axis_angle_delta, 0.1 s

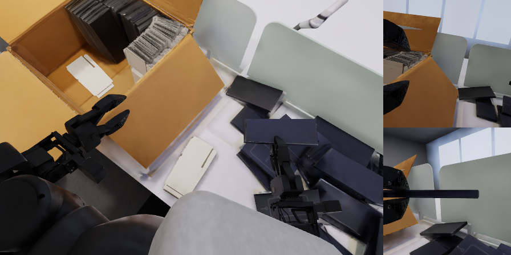R 436 -31 241, 79 60 -15, -16 -4 -99, 12. L 244 380 311, 95 -6 -32, -32 -17 -93, 51. Camera 132 63 900, 27 20 -94, 59 -81 0

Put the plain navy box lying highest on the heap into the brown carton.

right position: -1.2 6.0 1.8; rotation: 0.16 -0.21 0.96 9.4; gripper: 0.8
left position: -0.1 -5.0 -0.7; rotation: 0.16 -0.47 -0.87 10.4; gripper: 5.0
